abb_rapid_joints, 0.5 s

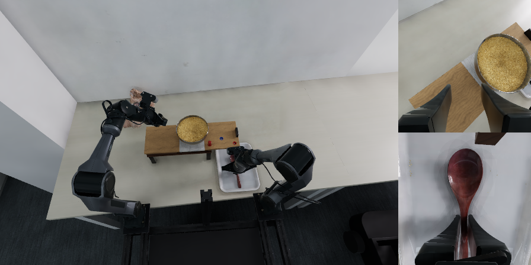R joints 38 87 -22 -15 22 51, 168 -190 21, 15 0 -99, 0 -100 0, 9. L joints -10 84 -76 -27 61 33, 339 145 272, 33 -48 -81, -61 -77 20, 39. Camera -185 5 1000, 52 -2 -86, -9 -100 -3
T_ROB_R: MoveAbsJ [38.3,87.0,-22.0,-14.8,22.0,50.7], vmax, fine, tool0;
T_ROB_R: g_MoveTo 9.5;
T_ROB_L: MoveAbsJ [-9.5,83.9,-75.6,-27.4,61.3,33.2], vmax, fine, tool0;
T_ROB_L: g_MoveTo 39.5;

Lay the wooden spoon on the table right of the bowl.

T_ROB_R: MoveAbsJ [38.6,75.9,-28.0,-8.7,39.4,44.0], vmax, fine, tool0;
T_ROB_R: g_MoveTo 0.0;
T_ROB_L: g_MoveTo 40.2;
